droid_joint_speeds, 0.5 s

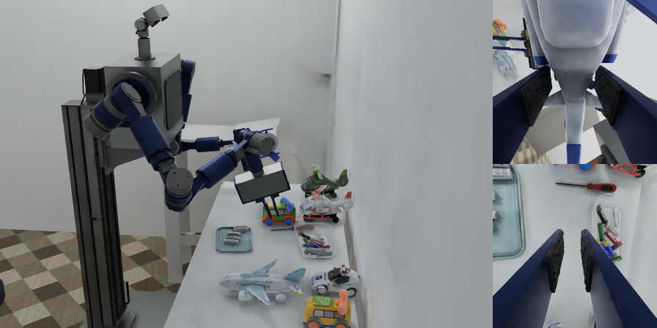R joints -47 55 46 -105 58 85 -51, 441 -194 127, 26 34 -90, 94 12 31, 17. L joints -79 -108 94 -106 -91 84 11, 324 27 259, 10 -94 33, -30 28 91, 45. Camera 524 -1775 868, -10 93 -34, 99 11 0

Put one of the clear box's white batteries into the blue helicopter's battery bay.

[0.39, 0.67, -0.15, 1.04, -0.39, 0.09, -0.47, 0.80, -0.12, -0.14, -0.29, 0.48, -0.46, 0.27, 1.37, 1.00]
